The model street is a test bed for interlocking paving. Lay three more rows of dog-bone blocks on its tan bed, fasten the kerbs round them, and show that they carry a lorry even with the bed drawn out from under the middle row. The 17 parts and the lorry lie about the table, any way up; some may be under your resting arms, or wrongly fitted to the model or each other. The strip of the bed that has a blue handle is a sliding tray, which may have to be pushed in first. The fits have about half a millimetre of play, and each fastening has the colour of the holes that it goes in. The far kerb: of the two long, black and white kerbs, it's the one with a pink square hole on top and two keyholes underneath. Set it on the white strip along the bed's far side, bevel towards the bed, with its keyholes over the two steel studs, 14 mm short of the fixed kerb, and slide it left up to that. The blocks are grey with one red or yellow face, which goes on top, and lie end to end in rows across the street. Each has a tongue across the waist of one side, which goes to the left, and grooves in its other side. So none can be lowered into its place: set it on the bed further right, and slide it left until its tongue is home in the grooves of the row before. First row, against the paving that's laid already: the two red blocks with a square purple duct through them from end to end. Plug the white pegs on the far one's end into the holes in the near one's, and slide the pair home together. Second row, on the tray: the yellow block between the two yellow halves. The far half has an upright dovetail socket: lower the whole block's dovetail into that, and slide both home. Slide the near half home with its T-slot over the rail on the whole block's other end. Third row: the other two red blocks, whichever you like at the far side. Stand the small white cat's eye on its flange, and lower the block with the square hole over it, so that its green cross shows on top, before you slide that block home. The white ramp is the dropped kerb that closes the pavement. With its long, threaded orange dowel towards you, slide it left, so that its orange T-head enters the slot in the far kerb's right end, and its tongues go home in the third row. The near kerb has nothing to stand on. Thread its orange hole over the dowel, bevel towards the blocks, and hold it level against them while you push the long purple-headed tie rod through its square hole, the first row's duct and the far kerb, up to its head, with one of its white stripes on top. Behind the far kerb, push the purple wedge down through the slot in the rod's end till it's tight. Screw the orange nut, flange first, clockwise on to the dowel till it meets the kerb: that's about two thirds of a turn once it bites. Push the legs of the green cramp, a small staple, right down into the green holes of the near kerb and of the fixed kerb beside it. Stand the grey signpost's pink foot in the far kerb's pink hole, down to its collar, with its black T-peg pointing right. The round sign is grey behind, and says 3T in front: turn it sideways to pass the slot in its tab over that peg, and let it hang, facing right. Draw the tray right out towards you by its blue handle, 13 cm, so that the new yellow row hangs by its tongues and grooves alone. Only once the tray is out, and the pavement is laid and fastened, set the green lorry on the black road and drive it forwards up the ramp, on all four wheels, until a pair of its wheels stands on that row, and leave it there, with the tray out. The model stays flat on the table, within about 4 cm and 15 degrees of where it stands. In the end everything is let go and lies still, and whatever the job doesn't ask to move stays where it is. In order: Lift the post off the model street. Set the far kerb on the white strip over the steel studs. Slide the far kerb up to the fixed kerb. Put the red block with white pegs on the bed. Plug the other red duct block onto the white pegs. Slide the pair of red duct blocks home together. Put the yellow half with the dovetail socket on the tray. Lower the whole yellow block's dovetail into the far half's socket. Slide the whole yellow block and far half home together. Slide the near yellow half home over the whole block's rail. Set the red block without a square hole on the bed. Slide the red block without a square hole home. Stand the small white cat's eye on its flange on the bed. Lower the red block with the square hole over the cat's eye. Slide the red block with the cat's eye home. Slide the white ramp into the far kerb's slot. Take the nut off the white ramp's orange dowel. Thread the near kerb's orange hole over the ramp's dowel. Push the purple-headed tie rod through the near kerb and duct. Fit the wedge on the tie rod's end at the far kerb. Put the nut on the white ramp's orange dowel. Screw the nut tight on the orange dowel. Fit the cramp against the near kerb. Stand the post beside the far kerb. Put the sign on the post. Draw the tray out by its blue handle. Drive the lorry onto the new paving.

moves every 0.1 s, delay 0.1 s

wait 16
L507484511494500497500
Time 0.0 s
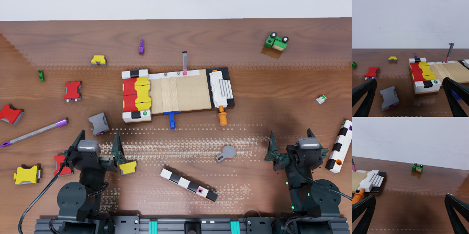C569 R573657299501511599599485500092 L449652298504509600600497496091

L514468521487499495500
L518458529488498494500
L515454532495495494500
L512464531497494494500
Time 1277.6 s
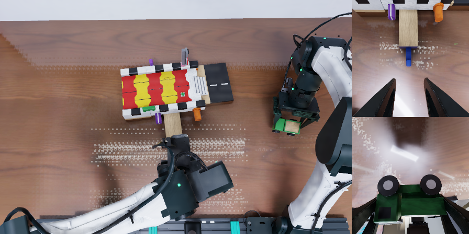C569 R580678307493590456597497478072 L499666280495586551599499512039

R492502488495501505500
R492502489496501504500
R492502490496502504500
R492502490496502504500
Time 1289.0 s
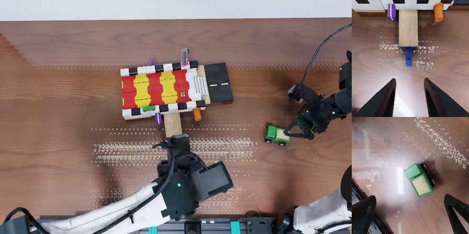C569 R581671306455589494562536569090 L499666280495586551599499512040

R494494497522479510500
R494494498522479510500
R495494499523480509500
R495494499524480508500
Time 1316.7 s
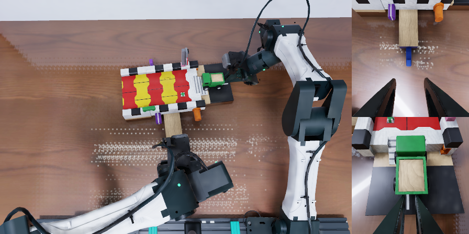C569 R538686353430571493489500599015 L499666280495586551599499512040

R479499498
R479498496498500500500
R480496496
R481493497498500500500
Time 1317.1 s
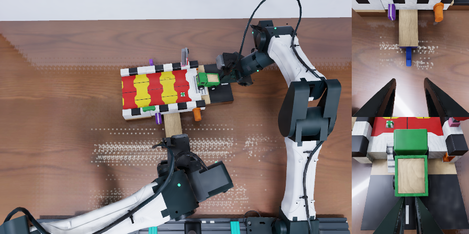C569 R533687352430571491488500599015 L499666280495586551599499512040

R482492498
R484491499
R484488500500499501500
R482486500
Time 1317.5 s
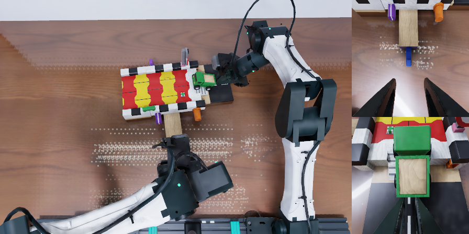C569 R530687351430571490488503599015 L499666280495586551599499512040

R484486502
R486489502
R490490503
R492491503
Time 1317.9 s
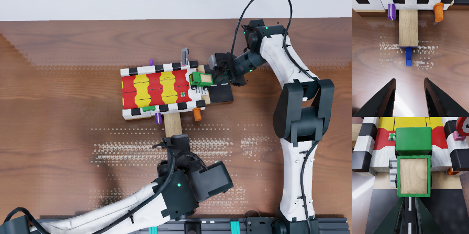C569 R528686351430571489487503599015 L499666280495586551599499512040

R492491503
R492491503
R492491503
R492491503
R492491503
R492491503
R493492502
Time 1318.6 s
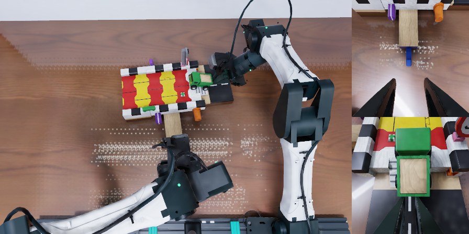C569 R528685351430570489487503599015 L499666280495586551599499512040

R495494502
R498495502
R499495502
R499496501
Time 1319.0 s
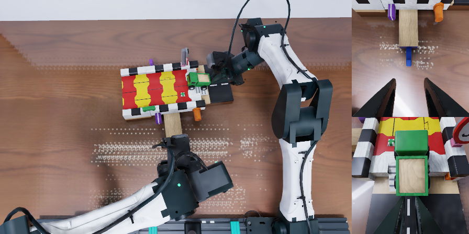C569 R526685351430570489487503599015 L499666280495586551599499512040

R500496501
R500497501
R499496501
R500496501
R499496501
R499496501
R500496501
R500496501
R499496501
R496494501
R493492501
R490490501
R489488501
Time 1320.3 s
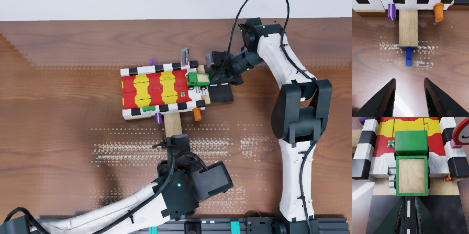C569 R525684351430570489487503599015 L499666280495586551599499512040

R489487501501500499500
R490487501
R490487501
R491490500
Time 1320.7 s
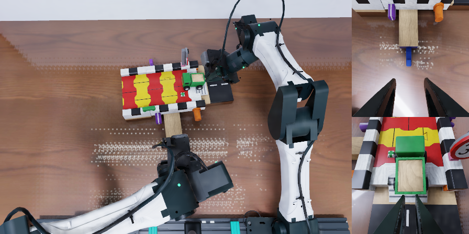C569 R521682351430570488486503599015 L499666280495586551599499512040

R491489500
R490489500501500499500
R490489500
R489489501
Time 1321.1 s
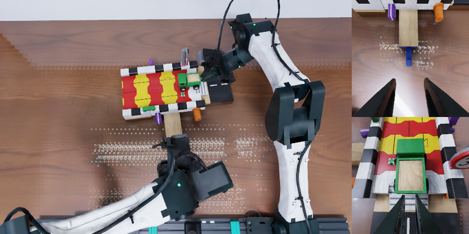C569 R518680351430570488486504599015 L499666280495586551599499512040

R491492500
R492493500
R493495500
R494495500
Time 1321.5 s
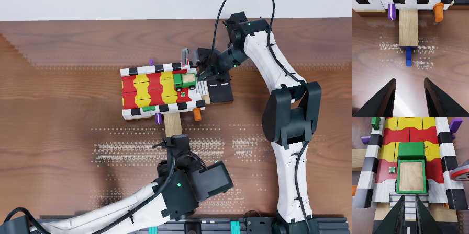C569 R514679350430570487486504599015 L499666280495586551599499512040

R494495501
R495495501
R495495501
R495495501
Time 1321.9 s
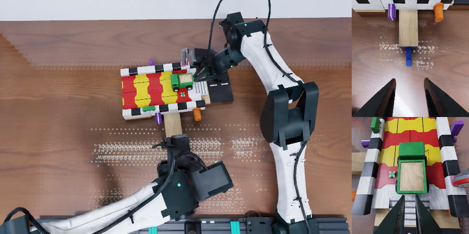C569 R512679350430570487486505599015 L499666280495586551599499512040

R495496501
R495496501
R495496501
R495496500502500499500
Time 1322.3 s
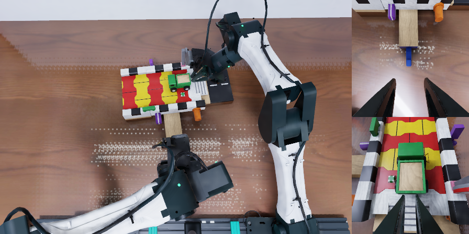C569 R510679350430570487486505599015 L499666280495586551599499512040

R495496500
R495496501
R495497501
R495496501
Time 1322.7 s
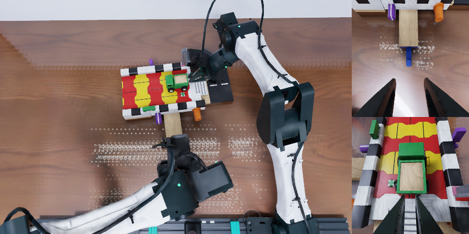C569 R508679349430570486486505599015 L499666280495586551599499512040

R497497501
R499497501
R500497502
R501497502
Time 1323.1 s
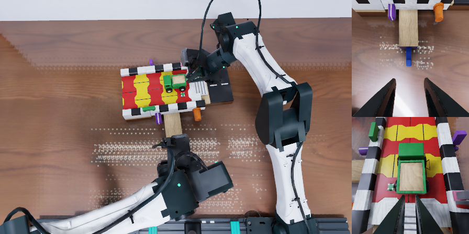C569 R507679349430570487486505599015 L499666280495586551599499512040

R501497502
R501497502
R501497502
R501497502
R501497501
R501497501
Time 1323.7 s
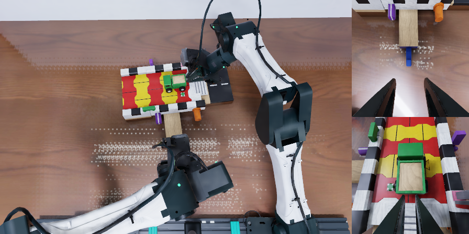C569 R507679349430570487486505599015 L499666280495586551599499512040

R501497501
R502497501
R502497501
R510496502
R518494504
R525492505
R530490508504500499500
R536489510505501500500
R539486509505500500500
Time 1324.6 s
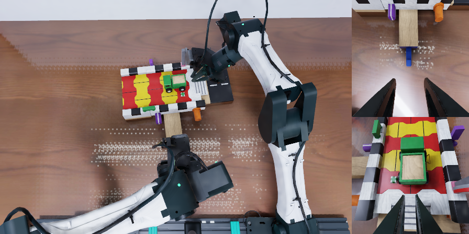C569 R512678349430570486487506599015 L499666280495586551599499512040

R538483508505500500500
R533482509507499500500
R528486507506499500500
R519491504505498500500
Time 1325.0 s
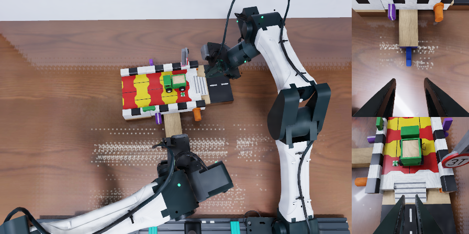C569 R522674351430570488489506599015 L499666280495586551599499512040

R517493503505499500500
R516494502504499500500
R517493501
R518492501
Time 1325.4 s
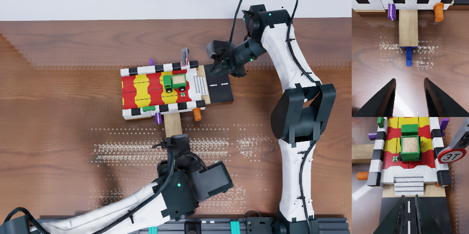C569 R526673352430570489488503599015 L499666280495586551599499512040

R517491502503500499500
R516491503504500499500
R515493502503500499500
R514492502503499499500
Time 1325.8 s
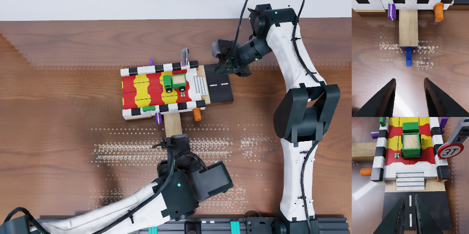C569 R529672351430570489489504599015 L499666280495586551599499512040

R512493503504499499500
R510496504504499500500
R509500502
R508500502
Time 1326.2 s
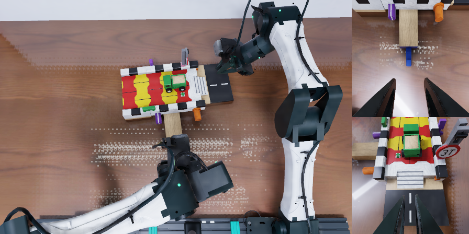C569 R530670351430570490488502599015 L499666280495586551599499512040

R508500502
R508500502
R508500502
R508500502
R508500502
R508500502
R507500501
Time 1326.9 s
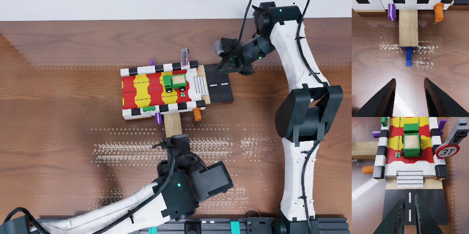C569 R530670352430571490488501599015 L499666280495586551599499512040

R504500500
hold
hold
hold
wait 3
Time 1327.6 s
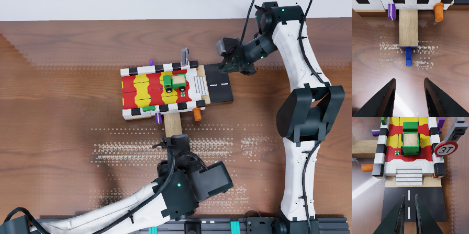C569 R531670352430571491488501599015 L499666280495586551599499512040

R509493498499505497540 L493491510499499500540
R517486497498510494540 L486483520498498499540
R523478497498514493540 L483474528498497497530
R517476499500512494538 L492475520500500496512
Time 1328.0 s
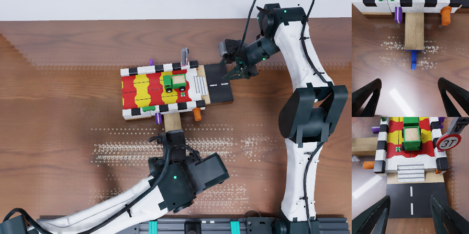C569 R534670351432572492492503600059 L495665284491587549599501516082

R516475497499513494526 L491473517500501495506
R517479493497515494508 L486472518499501496500
R521480492496517493500 L481467523500500495500
R524478491497519493500 L480465522501501495500
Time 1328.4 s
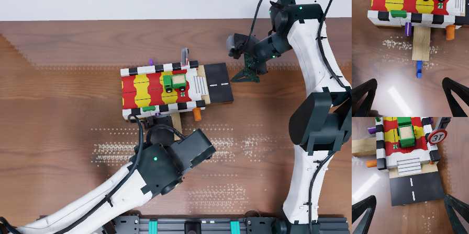C569 R540664350436577500504503600090 L489658290491587548598499520090

R524477491498520493500 L477466519501502495500
R523478489497520494500 L476466518501502495500
R522480488497520494500 L475466516502502496500
R522483488497520495500 L474467513503503496500
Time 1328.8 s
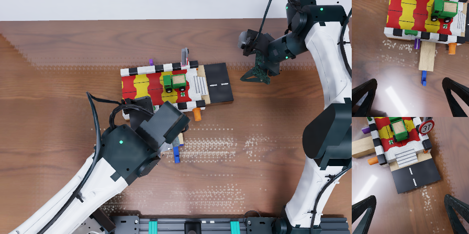C569 R548657347442581511522503598090 L479649297492588547597496524090

R522484487497520495500 L472469511504503497500
R522484486498521495500 L469472509505503497500
R522485485498521495500 L467476508506503498500
R521486485498520496500 L467479507506503498500
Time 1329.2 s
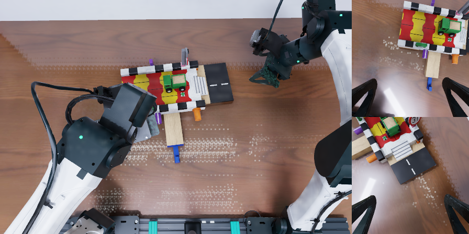C569 R555652343449584520539502592090 L467641301492586550596494527090

R522487485499521497500 L466486507507503499500
R523489484499522497500 L465492507508503500500
R521490484499521497500 L468499503506504501500
R520490483499521497500 L468507500504504503500
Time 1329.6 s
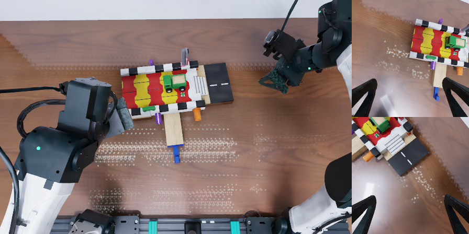C569 R561648338457585529556500583090 L454636303490582557595490530090

R521492482500522498500 L467512500505504503500
R519494483500521498500 L471512499504504503500
R520494483500522499500 L471513496505504505500
R520494482500522499500 L470513495506504506500
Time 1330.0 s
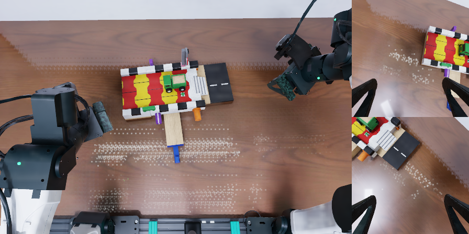C569 R567645333466586538570497571090 L441639304486578561594492533090

R519496483500521499500 L472513493505503506500
R518496483501521499500 L472513492505503507500
R519498482501522500500 L471514491506503508500
R518499483501521500500 L474513491505503508500
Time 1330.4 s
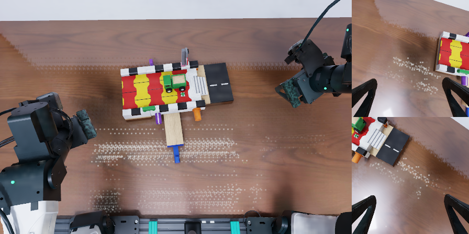C569 R572643327474585545582495557090 L429644301478572566593496536090

R520499480502523501500 L487508495503505506500
R522500477503526501500 L499504500501506503500
R524501474504528501500 L503501502501506501500
R524502474505529501500 L503501502501504500500
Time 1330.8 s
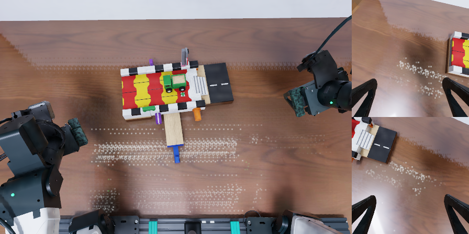C569 R578643320485583553592493538090 L423646299474569567594501535090

R524505474505530502500 L502501502501503500500
R524507474505530503500 L502500502
R524508474506530504500 L502500502
R523509475506529504500 L502500502
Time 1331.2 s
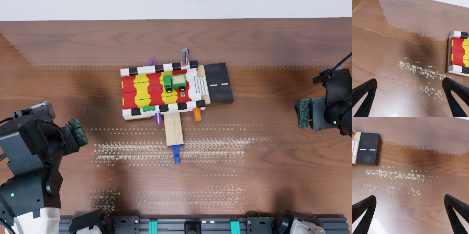C569 R584643311499579562599492512090 L423646299474569567594502534090

R517507483504522503500 L502500502
R515507485504520503500 L502500502
R515508487504519503500 L502501502
R515509485504519503500
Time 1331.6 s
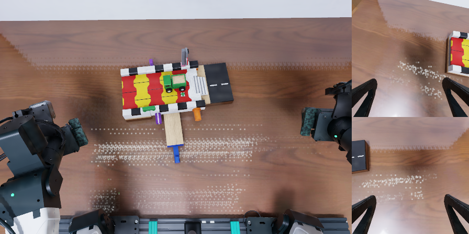C569 R588645305510575566599494491090 L424646299475569568594501533090

R512506489504515503500
R511508492503513502500
R509509494503511502500
R508510494502510502500
